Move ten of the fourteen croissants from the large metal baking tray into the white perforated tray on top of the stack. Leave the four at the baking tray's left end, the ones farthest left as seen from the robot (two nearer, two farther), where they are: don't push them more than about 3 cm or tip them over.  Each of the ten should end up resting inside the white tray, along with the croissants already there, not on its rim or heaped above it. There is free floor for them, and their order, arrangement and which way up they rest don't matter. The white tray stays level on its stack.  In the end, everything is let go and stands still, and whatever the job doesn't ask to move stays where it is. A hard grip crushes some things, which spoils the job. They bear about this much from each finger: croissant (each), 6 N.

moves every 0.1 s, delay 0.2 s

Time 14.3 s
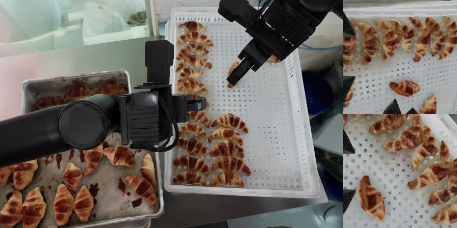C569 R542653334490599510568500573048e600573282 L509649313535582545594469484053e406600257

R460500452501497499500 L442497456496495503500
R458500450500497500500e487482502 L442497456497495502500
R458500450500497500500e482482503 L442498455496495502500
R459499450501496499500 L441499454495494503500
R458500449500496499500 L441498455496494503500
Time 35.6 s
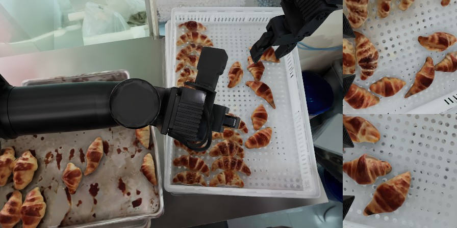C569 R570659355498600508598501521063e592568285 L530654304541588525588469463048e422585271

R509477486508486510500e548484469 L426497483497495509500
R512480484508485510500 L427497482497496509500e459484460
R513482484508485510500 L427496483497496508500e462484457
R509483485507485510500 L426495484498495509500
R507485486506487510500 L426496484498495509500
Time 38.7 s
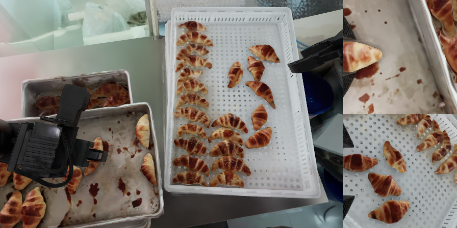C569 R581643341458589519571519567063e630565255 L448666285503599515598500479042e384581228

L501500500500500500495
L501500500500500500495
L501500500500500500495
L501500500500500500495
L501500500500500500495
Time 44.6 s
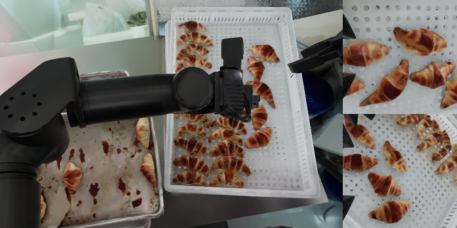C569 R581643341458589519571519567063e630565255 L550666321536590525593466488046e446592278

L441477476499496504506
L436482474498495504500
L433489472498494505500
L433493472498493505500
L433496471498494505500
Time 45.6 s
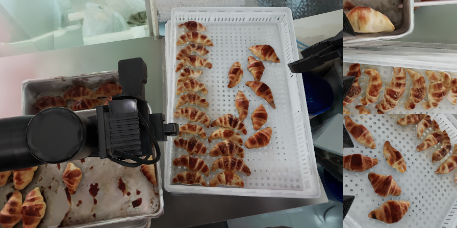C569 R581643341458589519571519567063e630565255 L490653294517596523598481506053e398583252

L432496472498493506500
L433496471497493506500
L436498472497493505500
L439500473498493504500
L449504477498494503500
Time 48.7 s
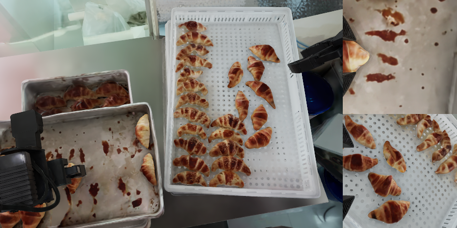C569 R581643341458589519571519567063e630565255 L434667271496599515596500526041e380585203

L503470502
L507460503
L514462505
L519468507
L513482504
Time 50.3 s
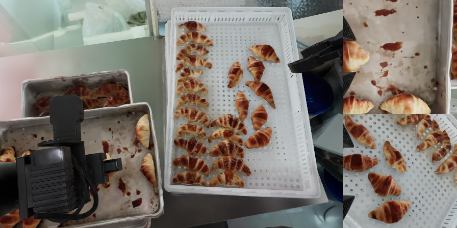C569 R581643341458589519571519567063e630565255 L464650274503598522599494511041e385580227

L574505502503517496500e547484569
L572503505505517497500
L572504505504517496500
L573505503503517496500
L573504503503516496500e559495539
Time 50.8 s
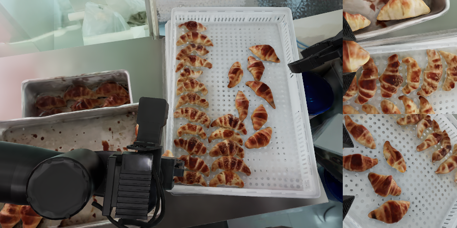C569 R581643341458589519571519567063e630565255 L500652276517595525598487482041e405575259

L574504502503516495500e560495533
L572505504503517495500
L572506505503516495500
L565510504503514495500
L559515502502513496500
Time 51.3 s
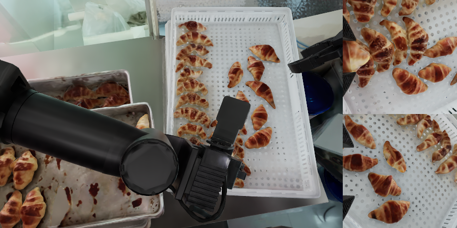C569 R581643341458589519571519567063e630565255 L536654278533592523587480455041e432575275

L546524502501511497500
L537529502501509497500e530526504
L523535500500507499500e519532501
L515538497498505499500
L508530497
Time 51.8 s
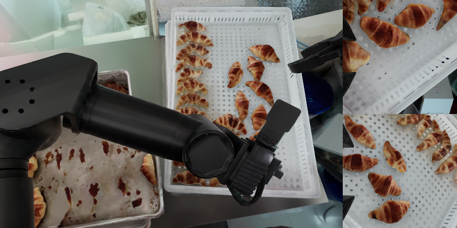C569 R581643341458589519571519567063e630565255 L561664280543588519575477438041e451581280

L503521498
L502510499500501500514e498520498
L501505499500500500514e496521497
L501503499499499499511
hold
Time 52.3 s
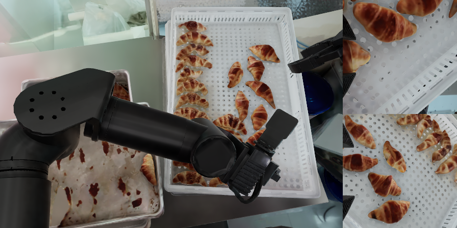C569 R581643341458589519571519567063e630565255 L564674280544588517572476435047e455591279

hold
hold
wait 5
L496491499
L493482497
L483466496500499500495
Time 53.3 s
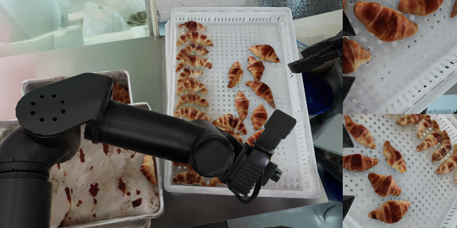C569 R581643341458589519571519567063e630565255 L564675279545588516572476435054e454594279

L475455496500498500495e470486498
L463458498500495500495e458490494
L456467498498492499495
L442478497497487499495
L433483498497484499495
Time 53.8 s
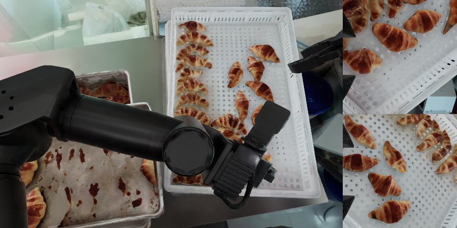C569 R581643341458589519571519567063e630565255 L552658277544588517575475439050e439589277

L427492494495483499500
L426496494495481498500
L425498494495480498500
L426498494495481498500e436492434
L428499495496481498500e444490426
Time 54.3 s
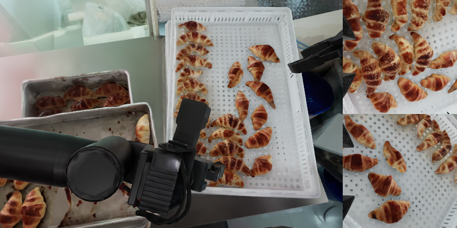C569 R581643341458589519571519567063e630565255 L518652276540589523588469464045e408588261

L430498497497481499500
L441500496497484498500
L452500497497486498500
L467502498498490499500
L479502499499493499500
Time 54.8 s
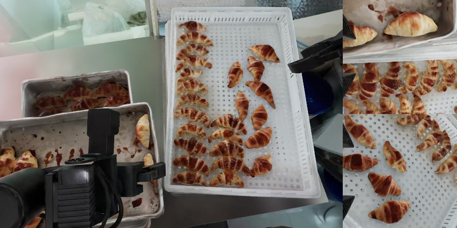C569 R581643341458589519571519567063e630565255 L489652274536589528593465491045e384586229

L491502498499496499500
L497501498
L501500498
hold
hold
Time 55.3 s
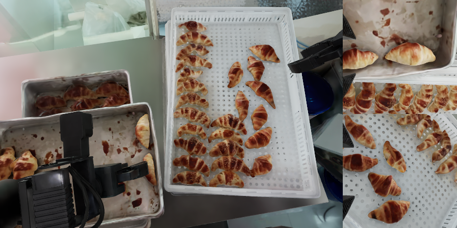C569 R581643341458589519571519567063e630565255 L479652274534589530593464502045e381585216

hold
L501503501495502499500
L501506503491503497500
L503511511490503496500
L505518511489503497500
L508522508493502498500
L510523505
L508518501499501500495
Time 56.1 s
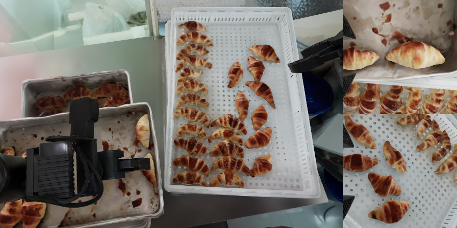C569 R581643341458589519571519567063e630565255 L481658276540591515591459504045e383586223

L505513499499501501495
L503506501500500500495
L501503500500500500495
L500501501500500500495
L500501501500500500495
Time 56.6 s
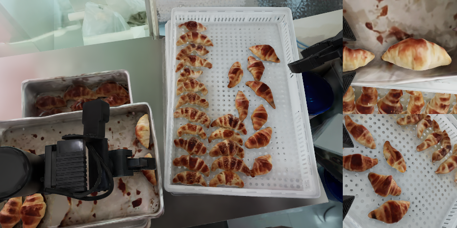C569 R581643341458589519571519567063e630565255 L483664277540591513591459504040e384588229

L500501501500500500495
L500500501500500501495
L499500500500500501495
L499500500500500500495
L500500500500500500495
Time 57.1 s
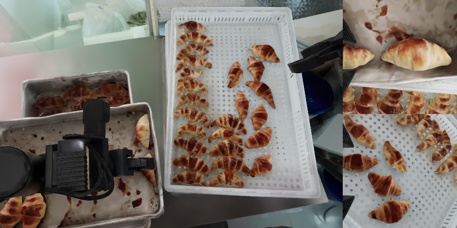C569 R581643341458589519571519567063e630565255 L484664277540591513591459504034e385588229

L500500500500500500495
L499500500500500500495
L499500500500500500495
L500500500500500500495
L500500501500500500495
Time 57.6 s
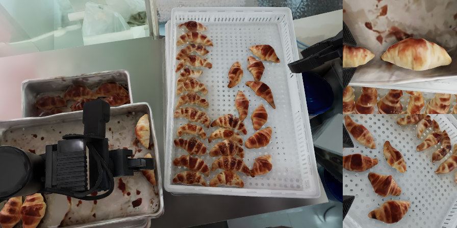C569 R581643341458589519571519567063e630565255 L484664277540591513591459504028e385588229

L500500501500500500508
hold
L500493500
L500486500
L503473504
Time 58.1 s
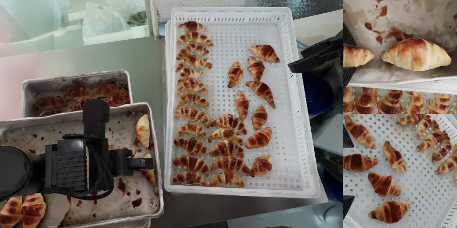C569 R581643341458589519571519567063e630565255 L483664277540591513591459504027e385587229

L505464507
L510465513
L513471516
L509484512
L504493506
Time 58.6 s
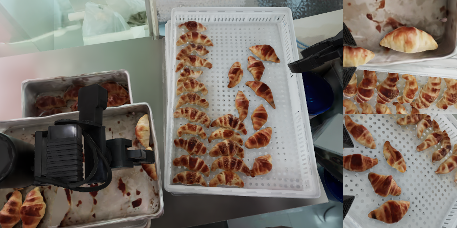C569 R581643341458589519571519567063e630565255 L485653279540591512591459505027e385584231

L501499500
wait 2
L507500508502502501500
L513501516503503502500
L525503532506505504500
L534504545508507505500
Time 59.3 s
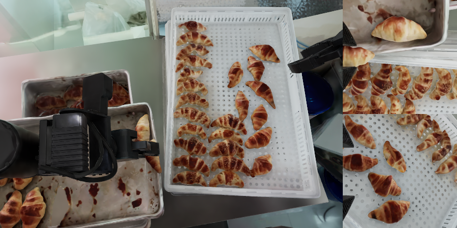C569 R581643341458589519571519567063e630565255 L488649283539591513592460503027e388583237

L542504552509509505500
L545505555510510506500
L547505556510510505500
L548505556510509505500
L546506557510508505500
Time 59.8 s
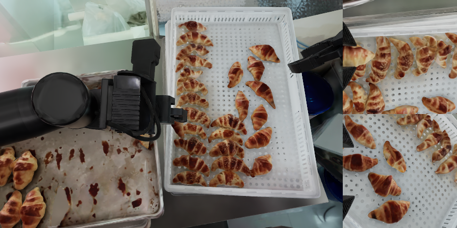C569 R581643341458589519571519567063e630565255 L505651308533591523594469485027e406582260

L547506556511509504500
L544510553510508503500
L541514549509507503500
L534522540508505503500
L528528532507505502500
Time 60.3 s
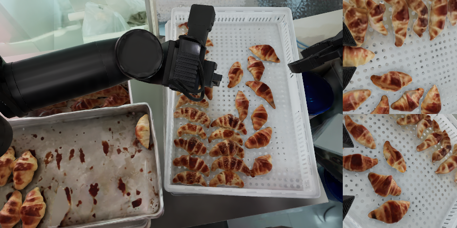C569 R581643341458589519571519567063e630565255 L527655337532588535592480467027e433581276

L519535519504504502500
L512538512503502502500
L507532504
L503524500
L501512500500501500515
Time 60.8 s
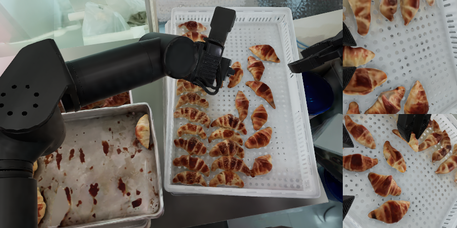C569 R581643341458589519571519567063e630565255 L538668350531585542591486460027e450586280

L501505500500500500515
L501502499500500500512e498508499
L501502499500500500505e498508499
L500502498
L498502499
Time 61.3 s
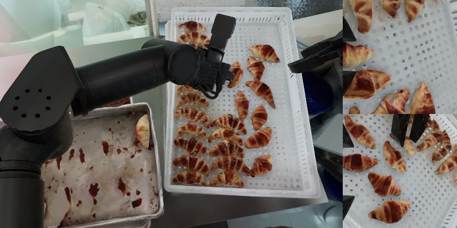C569 R581643341458589519571519567063e630565255 L538672350531585543590487459040e452589279

hold
hold
hold
hold
hold
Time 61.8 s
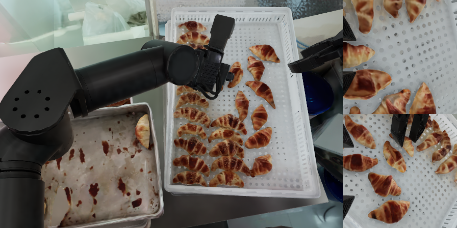C569 R581643341458589519571519567063e630565255 L538673350532585543591487460041e451590279

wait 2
L498492497
L496483494
L489468488499500499510
L483458484499500499510
L472460480498499499508
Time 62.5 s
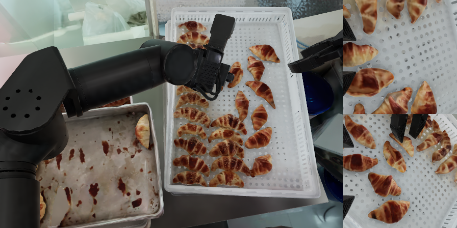C569 R581643341458589519571519567063e630565255 L537669347531585542590487460042e447589279

L465467474497498498500
L454478466494497498500
L448484461492497497500
L444490459491496497500
L443493458491495497500
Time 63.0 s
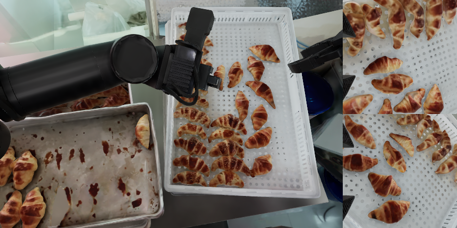C569 R581643341458589519571519567063e630565255 L521654332532588536591481463050e426582273

L443496457491495496500
L443496458491495496500
L446497460491495496500
L449497462492495496500
L458499468493495496500
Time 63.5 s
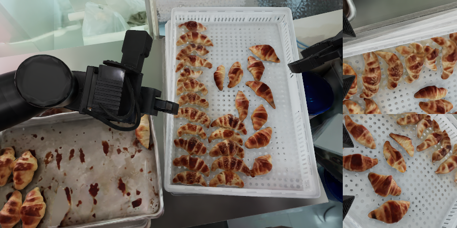C569 R581643341458589519571519567063e630565255 L493652310536591523592471473050e400582255

L465501474494496496500
L477502482496497497500
L484502488497497498500
L494501493
L499501498
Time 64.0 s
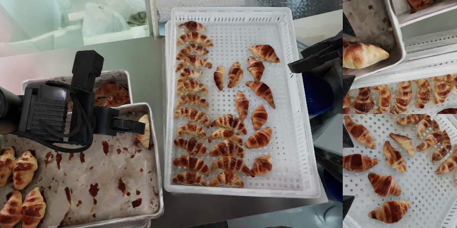C569 R581643341458589519571519567063e630565255 L476652298539591516591464482050e388582238

hold
hold
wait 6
L502506501
L504511501
L507518502
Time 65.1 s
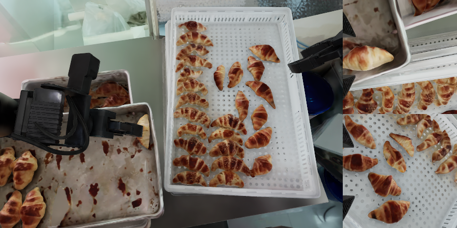C569 R581643341458589519571519567063e630565255 L475653296540590515591462483051e387583236

L509522503
L509521501
L507518501
L505513501500501501495
L503509501500501501495
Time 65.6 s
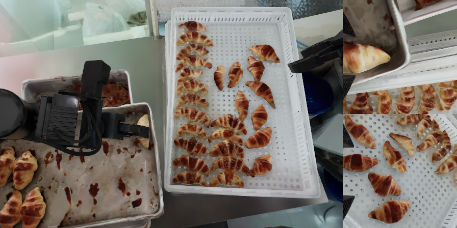C569 R581643341458589519571519567063e630565255 L479661298540590515591462483051e389585239

L502504500500500500495
L500502500500500500495
L499501500500500500495
L499501500500500501495
L499501500500500501495
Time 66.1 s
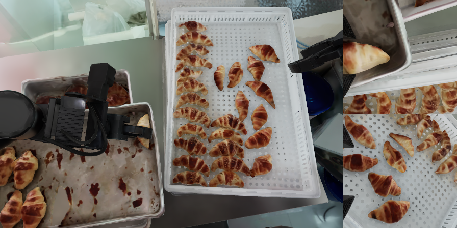C569 R581643341458589519571519567063e630565255 L480664298540590515591462483045e390586241

L499501500500500501495
L499500500500500500495
L499500500500500500495
L499500500500500500495
L499500500500500500495
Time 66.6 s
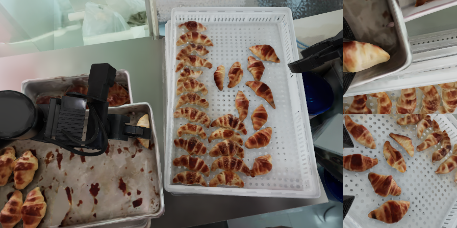C569 R581643341458589519571519567064e630565255 L480664298540591515591463483039e390586241

L499500500500500500495
L499500501500500500508
hold
hold
L500493500
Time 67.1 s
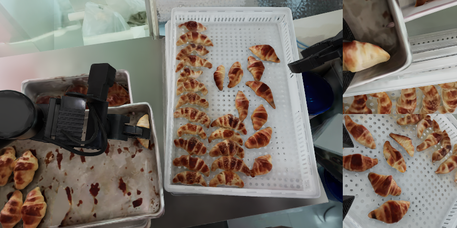C569 R581643341458589519571519567064e630565255 L480664298540591515591463483036e390586241

L500486500
L504473502
L509463504
L516465508
L521470510
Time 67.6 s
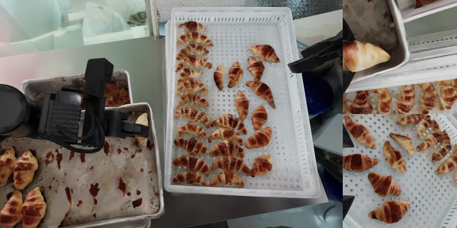C569 R581643341458589519571519567064e630565255 L480660298539591514592463484036e390585241

L515483507
L507492503
L502498500
L502498500
L502498500
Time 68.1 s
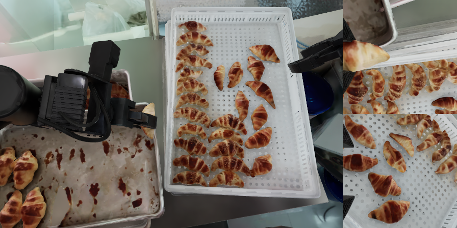C569 R581643341458589519571519567064e630565255 L485649300539591515591463483036e392581245

L502498500
L502498500
L502499500
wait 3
L508501504502502501500
L516502508503504502500
L533504515504508503500
L546506521506511505500
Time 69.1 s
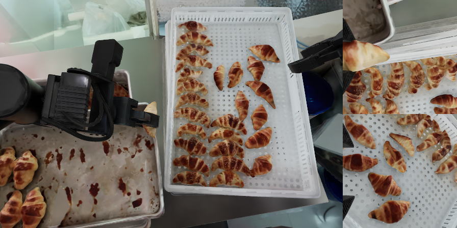C569 R581643341458589519571519567064e630565255 L487649301539591516591464481036e395581248

L558507524508514505500
L562508525508515505500
L563510525508515505500
L562511525509514504500e562492535
L557515523508513503500e558495527
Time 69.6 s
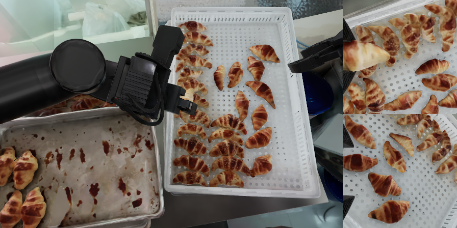C569 R581643341458589519571519567064e630565255 L511652313536591520588475459036e414580267

L549518522508511504500
L539526517506509503500
L533533511505508502500
L518538506503505501500
L511538501
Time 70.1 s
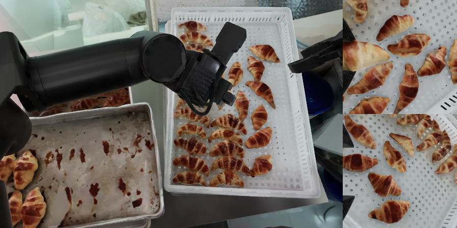C569 R581643341458589519571519567064e630565255 L536660324536590526578486439036e439580278

L503530500
L501521499500501501500
L500511500500501501514
L499506499500500500513
L499503500500500500510e498508499
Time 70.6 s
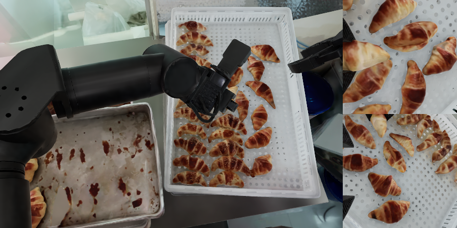C569 R581643341458589519571519567064e630565255 L541673326537589526576488436037e446587279

L498503499e498507499
L498502500
L498501501
L498501501
L498501501
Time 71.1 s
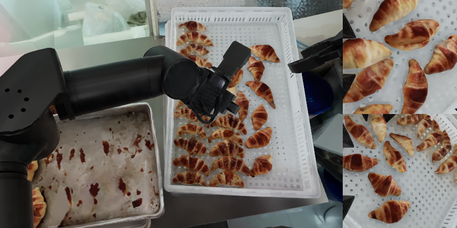C569 R581643341458589519571519567064e630565255 L541674325537589526576488436048e446588279

L498501501
hold
hold
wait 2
L497492498
L495484496
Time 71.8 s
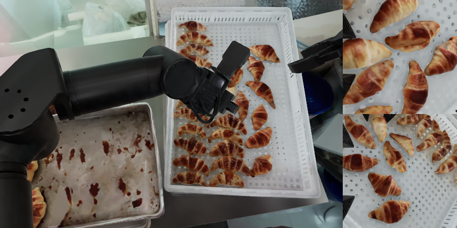C569 R581643341458589519571519567064e630565255 L541674326537589526576488436048e445588279

L495467493
L495456491
L500453483499500501500
L504456475497500502500
L509460463495501504500
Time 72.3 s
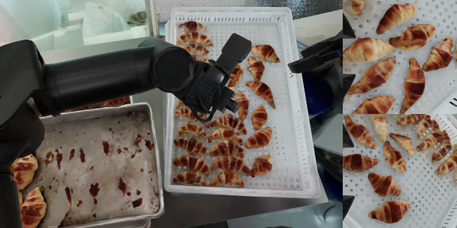C569 R581643341458589519571519567064e630565255 L538662322535590525577488437048e442583278

L509464457494501505500
L511472459495502504500
L509478466496502503500
L506486476497501503500
L505490484
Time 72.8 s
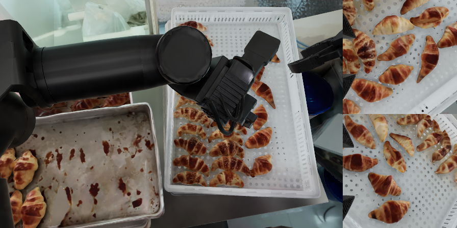C569 R581643341458589519571519567064e630565255 L540646303528595516578487438048e443573278

L504495491
L503498495
L502499498
L502499498
L502499498
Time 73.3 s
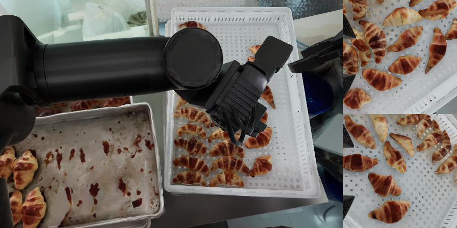C569 R581643341458589519571519567064e630565255 L541643298526595514578487438048e444570278

L502499498
L501499499
hold
hold
hold
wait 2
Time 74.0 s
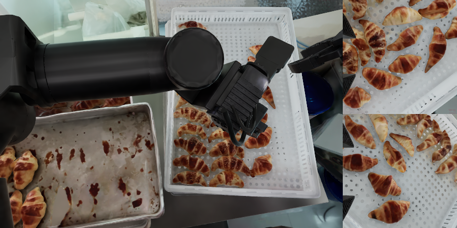C569 R581643341458589519571519567064e630565255 L541643298527595514578487438048e444570278

hold
hold
hold
hold
hold
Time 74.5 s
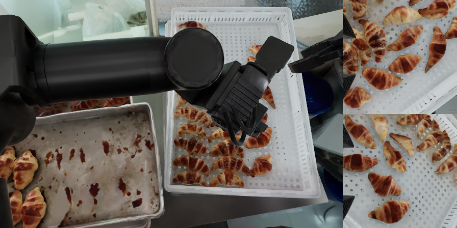C569 R581643341458589519571519567064e630565255 L541643298527595514578487438048e444570278

hold
hold
hold
hold
hold
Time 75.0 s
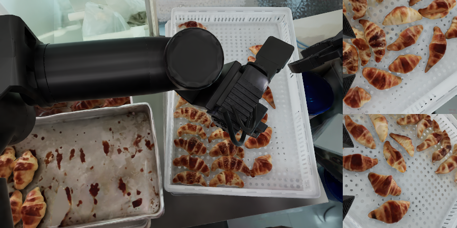C569 R581643341458589519571519567064e630565255 L541643298527595514577487438048e444570278

done
